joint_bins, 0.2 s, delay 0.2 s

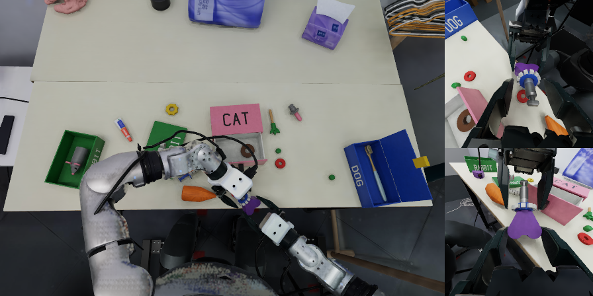R joints -5 -75 58 -31 31 -12 -4, 189 -61 40, 51 75 -42, 85 -51 13, 51. L joints -74 45 -85 1 -45 2 -58, 207 -25 67, -38 -65 -65, -87 49 2, 49. Camera 146 34 691, 27 2 -96, 19 -98 3

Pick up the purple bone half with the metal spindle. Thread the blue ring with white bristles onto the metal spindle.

128 128 128 128 128 128 128 31 111 136 132 133 122 135 111 155
